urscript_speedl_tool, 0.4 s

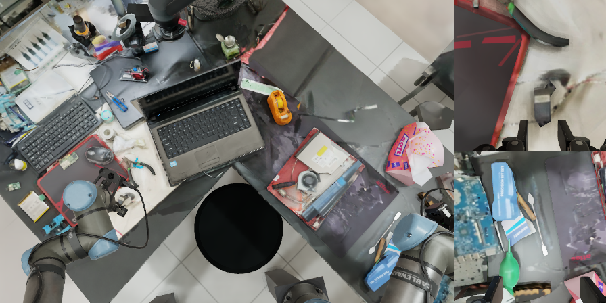R 541 967 6, 0 100 0, -56 0 83, 76. L -365 1197 89, 0 100 0, 89 0 -46, 32. Camera 1241, 0 98 22, 100 0 0

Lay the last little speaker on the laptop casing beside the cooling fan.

speedl(in_tool([0.000, 0.000, 0.000, 0.00, 0.00, 0.00]), a=5) # right
rq_move(36) # right
speedl(in_tool([0.026, 0.001, 0.013, 0.00, 0.00, 0.00]), a=5) # left
rq_move(161) # left
